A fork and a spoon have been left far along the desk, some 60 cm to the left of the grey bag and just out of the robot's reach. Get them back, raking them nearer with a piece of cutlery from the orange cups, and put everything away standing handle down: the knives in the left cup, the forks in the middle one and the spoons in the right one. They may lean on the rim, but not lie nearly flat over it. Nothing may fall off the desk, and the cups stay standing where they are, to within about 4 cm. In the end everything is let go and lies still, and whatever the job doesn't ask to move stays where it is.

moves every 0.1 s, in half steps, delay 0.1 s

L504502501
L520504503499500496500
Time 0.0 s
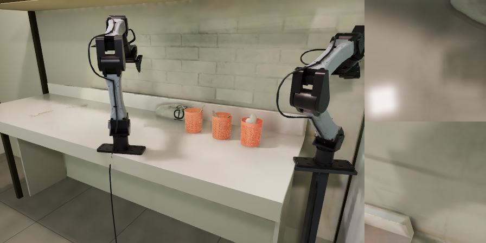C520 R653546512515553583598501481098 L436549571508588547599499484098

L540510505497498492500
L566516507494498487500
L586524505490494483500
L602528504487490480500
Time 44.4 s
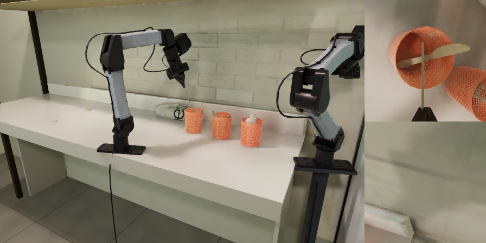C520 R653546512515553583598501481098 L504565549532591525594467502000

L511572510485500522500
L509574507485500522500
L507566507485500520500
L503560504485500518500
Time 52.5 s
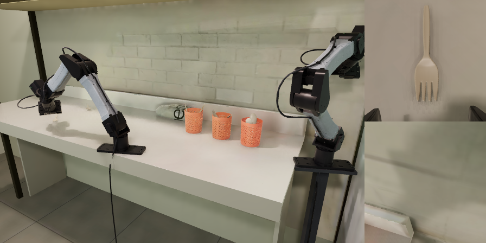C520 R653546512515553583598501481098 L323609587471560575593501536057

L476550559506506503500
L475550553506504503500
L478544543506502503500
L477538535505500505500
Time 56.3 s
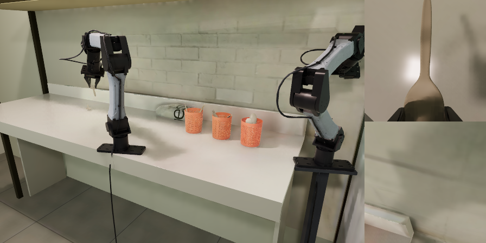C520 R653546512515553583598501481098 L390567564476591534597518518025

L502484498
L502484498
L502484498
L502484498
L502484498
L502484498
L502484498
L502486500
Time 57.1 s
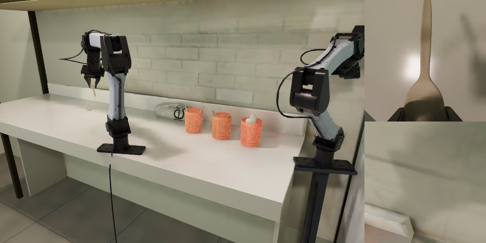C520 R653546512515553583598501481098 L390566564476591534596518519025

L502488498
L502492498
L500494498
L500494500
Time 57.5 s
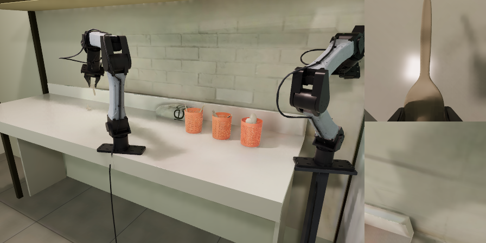C520 R653546512515553583598501481098 L390565564476591534596518519025

L500494500
L500494500
L500494500
L500494500
L502496500
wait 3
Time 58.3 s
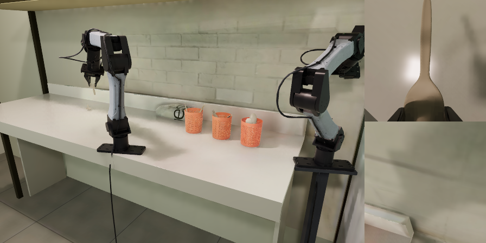C520 R653546512515553583598501481098 L390565564475590535596519519025

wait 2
L502500502500502502490
L509500509500506502490
L521500521497512504490
L536500533497518504490
L548498545497524506490
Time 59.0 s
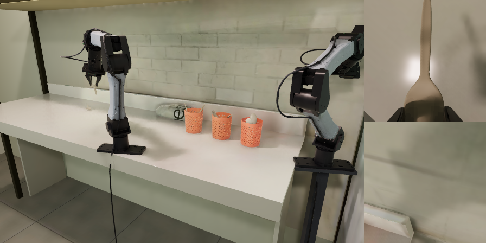C520 R653546512515553583598501481098 L393565565476590536597520516025

L560500552495530507490
L573502560495534509490
L586508566492538511490
L600508566492542513490
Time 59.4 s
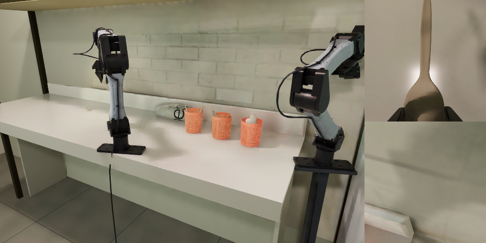C520 R653546512515553583598501481098 L405563574480589540597523497025

L612506565494544513490
L625504559496546516490
L640504553496548518490
L654504543498550518490
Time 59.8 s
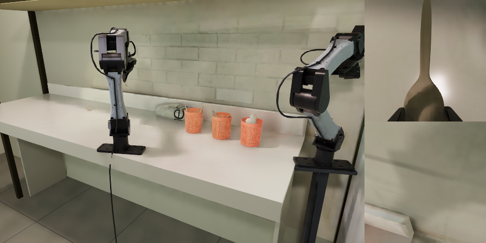C520 R653546512515553583598501481098 L426562583486589544591529470025

L663506530500552518490
L670506513501552520490
L676504497503554521490
L680504484508554519490
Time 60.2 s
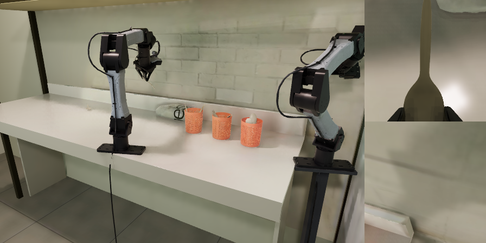C520 R653546512515553583598501481098 L457561586494587548573536442025

L678506465508552519490
L674506451510552519490
L670504438512550518490
L660506422514548516490
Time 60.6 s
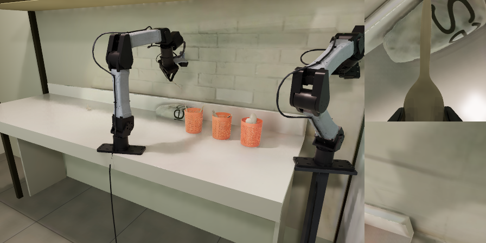C520 R653546512515553583598501481098 L489560578506585552546544423025

L647506411514546514490
L634506403515544512490
L622504401515540510490
L608506401515538508490
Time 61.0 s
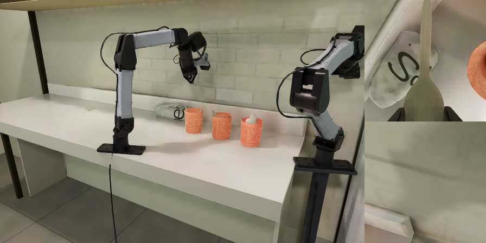C520 R653546512515553583598501481098 L514559559518582554519551416025

L593506406515534508490
L578508414513528508490
L567508424513524506490
L551510438511518506490
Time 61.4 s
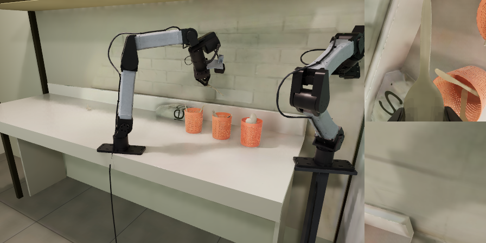C520 R653546512515553583598501481098 L530558539530579553498556417025

L536512454509514505490
L526512475508506503490
L517512492508502503490
L512512504506498503490
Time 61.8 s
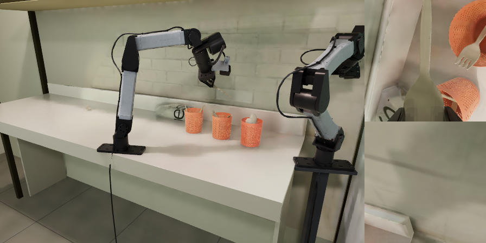C520 R653546512515553583598501481098 L533558532533578553491558419025

L511514506506498503490
L511514506
L511516506
L512516504
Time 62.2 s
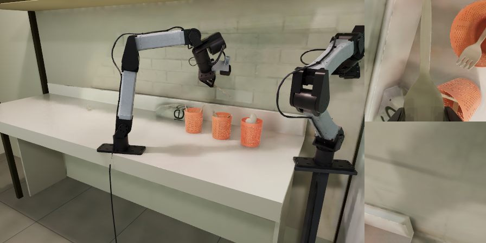C520 R653546512515553583598501481098 L534557532533578554492559420025

L512516504
L512516504
L510516503
L510516503
L512516504
L510516503
L512516504
L512516504
L512516504515528524490
L512516504528556546490
L512516504538580564490
L510516503545594573490
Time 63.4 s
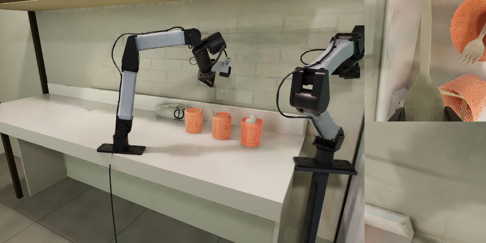C520 R653546512515553583598501481098 L534557533534577554470563428025

L508518503548600577490
L506518503550604579490
L506520503550606581490
L506520503550606581490
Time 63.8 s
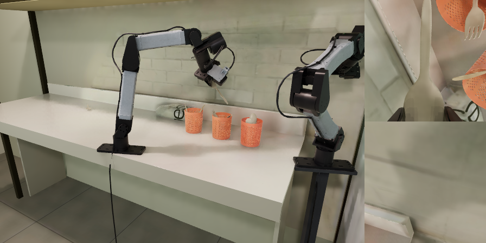C520 R653546512515553583598501481098 L534557533534577555424556468025

L514530504533586567490
L520540503519566555490
L526538499504556543490
L529534496495552538490
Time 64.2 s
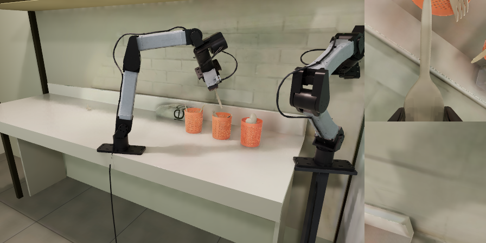C520 R653546512515553583598501481098 L537558533534578553407536506025

L522542499492542533490
L520556499492532531490
L517586496491522535490
L519604496491514535490
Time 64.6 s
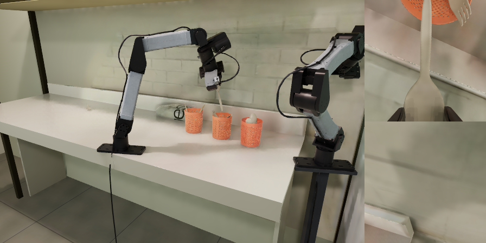C520 R653546512515553583598501481098 L540560533533582547406527519025

L516610500491508535490
L514608502494506533490
L510608503494504533490
L508608503494504531490
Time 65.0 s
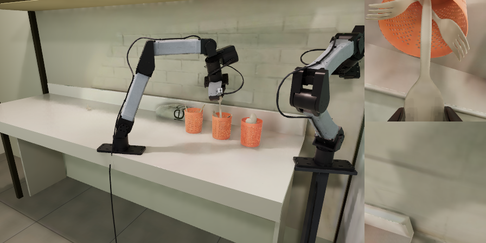C520 R653546512515553583598501481098 L543573533523587543403515521025

L506602503494504529490
L504594503494504527490
L500578502495504524490
L498564502495504520490
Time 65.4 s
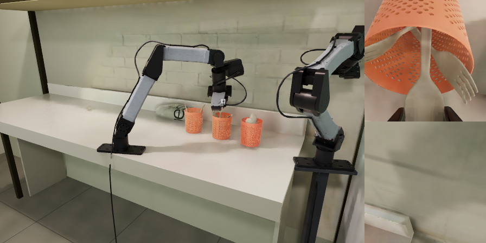C520 R653546512515553583598501481098 L545586533513590542402504521025

L496546501496502516518
L494536501496502514518
L494534501496502512516
L494532501494502511500
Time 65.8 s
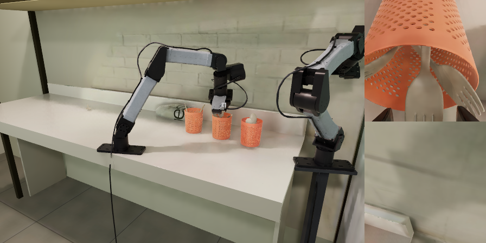C520 R653546512515553583598501481098 L545588533511590542402502522042

L492532501494502511500
L492532501496502512500
L492504501497502506500
L490478501498502498500
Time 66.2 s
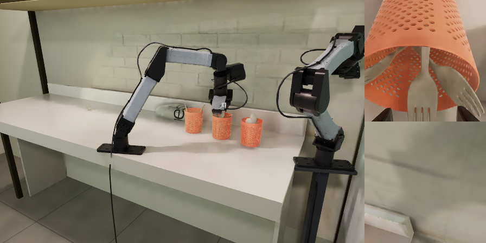C520 R653546512515553583598501481098 L545588533512590541402503522042

L486452502500502488500
L480428501501502476500
L453432504497498473500
L431454505495496477500
L420488509490492483500
